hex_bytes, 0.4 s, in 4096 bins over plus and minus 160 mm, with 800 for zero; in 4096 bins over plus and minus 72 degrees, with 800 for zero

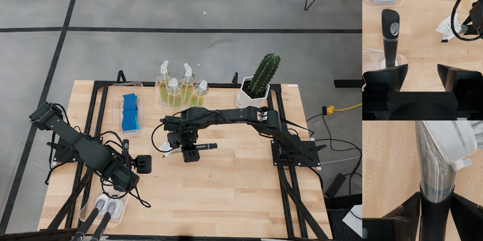R 27 939 279, -12 97 -22, -18 20 96, 27. L -165 841 192, 29 93 23, 96 -29 -6, 57. Camera 1039, 1 92 40, 100 -1 0

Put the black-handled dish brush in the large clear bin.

8516346968988D5C15FFF66CC2B8656628FA65946C
